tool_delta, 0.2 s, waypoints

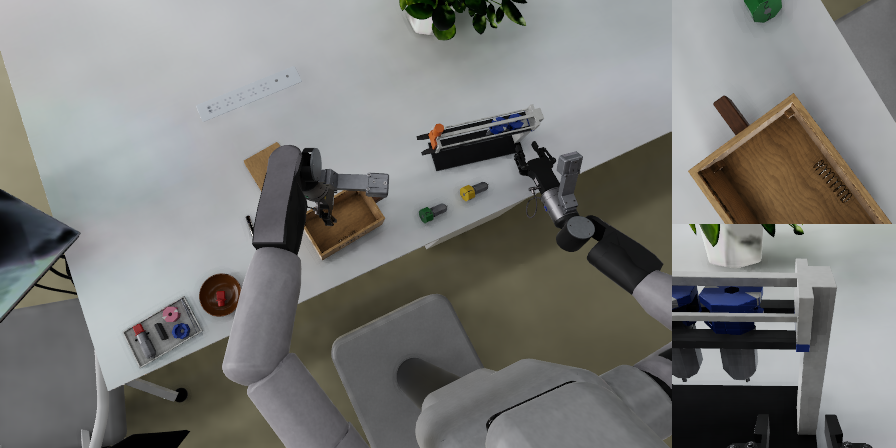R 500 1054 435, -23 29 93, 97 1 24, 36. L -6 984 265, 23 97 0, -7 2 -100, 64. Camera 1120, 0 98 22, 100 0 0

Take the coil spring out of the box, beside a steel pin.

R498509500499501500502 L493503500499498501501
